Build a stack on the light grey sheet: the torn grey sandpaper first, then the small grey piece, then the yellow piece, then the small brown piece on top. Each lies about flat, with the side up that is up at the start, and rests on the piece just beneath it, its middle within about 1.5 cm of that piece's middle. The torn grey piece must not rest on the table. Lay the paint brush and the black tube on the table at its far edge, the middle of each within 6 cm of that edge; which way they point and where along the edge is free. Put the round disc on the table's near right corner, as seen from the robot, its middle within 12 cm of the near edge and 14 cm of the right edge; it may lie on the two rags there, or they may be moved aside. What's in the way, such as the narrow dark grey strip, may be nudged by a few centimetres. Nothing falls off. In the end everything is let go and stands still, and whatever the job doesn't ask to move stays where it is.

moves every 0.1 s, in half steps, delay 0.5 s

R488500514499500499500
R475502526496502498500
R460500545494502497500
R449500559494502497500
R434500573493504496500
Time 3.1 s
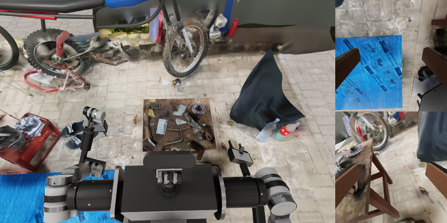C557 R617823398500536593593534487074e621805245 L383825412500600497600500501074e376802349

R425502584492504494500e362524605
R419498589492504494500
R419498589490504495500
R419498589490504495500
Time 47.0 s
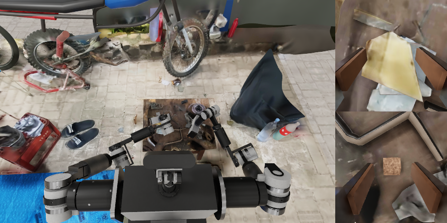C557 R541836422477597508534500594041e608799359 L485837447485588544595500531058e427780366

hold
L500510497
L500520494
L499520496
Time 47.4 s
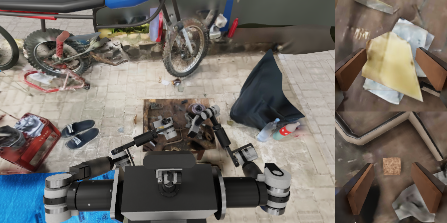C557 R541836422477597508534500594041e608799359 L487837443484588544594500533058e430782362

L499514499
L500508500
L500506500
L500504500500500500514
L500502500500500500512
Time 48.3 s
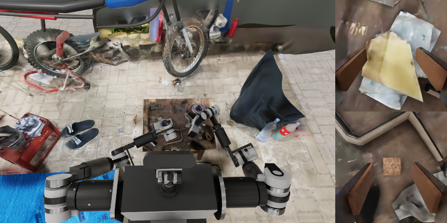C557 R541836422477597508534500594041e608799359 L487841442484588544594500533066e430783362

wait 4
L497482500
L497464500
L494440503499510499500
L490424504496520498500
R500510500 L459426514496524498500
R499520499 L429430520496526498500
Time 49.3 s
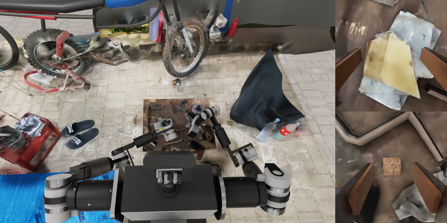C557 R541836422477597508534500594041e608799359 L487840442484588544594501533070e429783362

R499524499 L404460527494528500500
R499526499 L390488532494530500500
R499524499 L389498530496528501500
R499522499 L386500530496526501500
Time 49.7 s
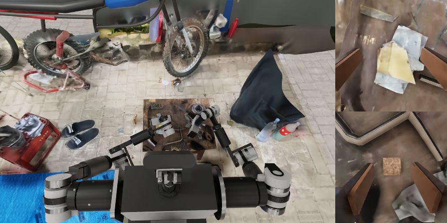C557 R541837422477597508535500594041e608800358 L482825443491590543598500521070e421783366

R501516499 L403502525496522498500
R501512499 L422500519496518498500
R500510500 L443500515497514500500
R500506500 L461500512499510501500e475500496
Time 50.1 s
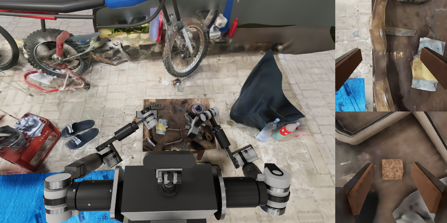C557 R540842422477597508535500594041e608801357 L461820449500592540600501498070e401784370

R500504500500498500495 L480498505e492504497
R499502499500498500495 L496500501
R499500499500500500492
R500500500500500500492
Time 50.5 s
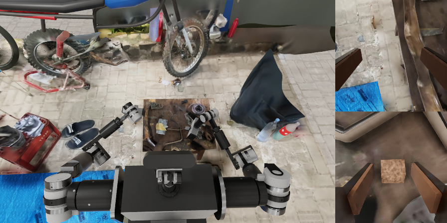C557 R541845422477597508535500594041e608802356 L444820453507593537599500483070e385784371

R500500500500500500492
R500500500500500500492
R500500500500500500492
R500500500500500500492
